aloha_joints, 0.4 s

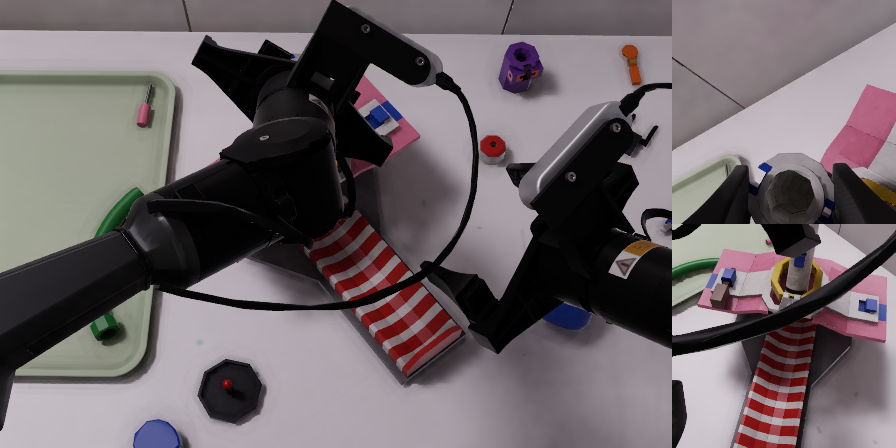R joints 30 63 -42 28 24 -42, 258 -106 263, 56 59 -59, 76 -65 7, 98. L joints -51 104 -83 55 52 -49, 397 42 260, 79 6 -61, -28 -86 -44, 34. Camera -28 -8 864, 43 2 -90, 2 -100 -1
[-0.886, 1.812, -1.444, 0.968, 0.911, -0.848, 0.34, 0.522, 1.107, -0.740, 0.484, 0.425, -0.734, 0.98]

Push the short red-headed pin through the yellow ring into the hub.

[-0.853, 1.810, -1.437, 0.878, 0.861, -0.813, 0.23, 0.522, 1.107, -0.740, 0.484, 0.425, -0.734, 1.00]
